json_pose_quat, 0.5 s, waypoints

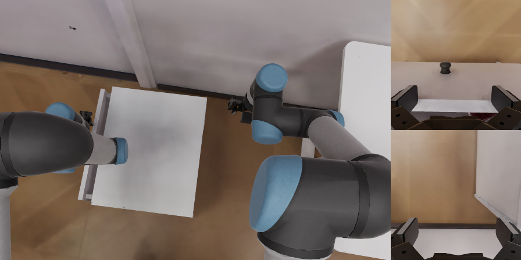R 669 -47 -165, -6 7 -100, -4 100 7, 85. L 531 489 -291, 0 0 -100, 100 4 0, 85. Camera 320 69 989, 23 4 -97, 16 -99 0
{"right": {"position": [0.669, -0.047, -0.165], "rotation": [0.028, 0.022, -0.999, -0.034], "gripper": 0.085}, "left": {"position": [0.531, 0.489, -0.291], "rotation": [0.000, 0.694, 0.720, -0.001], "gripper": 0.085}}

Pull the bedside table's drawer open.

{"right": {"position": [0.669, -0.048, -0.165], "rotation": [0.026, 0.021, -0.999, -0.032]}, "left": {"position": [0.530, 0.506, -0.280], "rotation": [0.000, 0.690, 0.723, 0.000]}}
